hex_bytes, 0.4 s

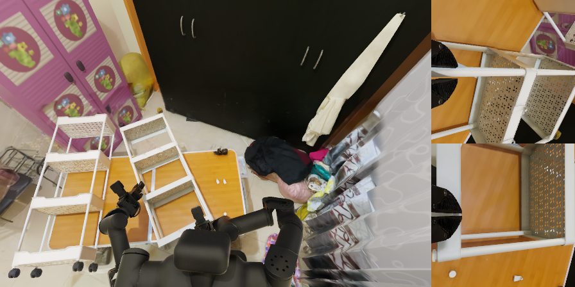R -78 1228 224, -21 88 43, 90 0 44, 3. L -443 1259 441, -5 67 74, 82 -39 41, 14. Camera 1446, 0 87 50, 100 0 0

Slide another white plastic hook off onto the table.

80E83A6D38077F5803FFF800800800800800800FFF
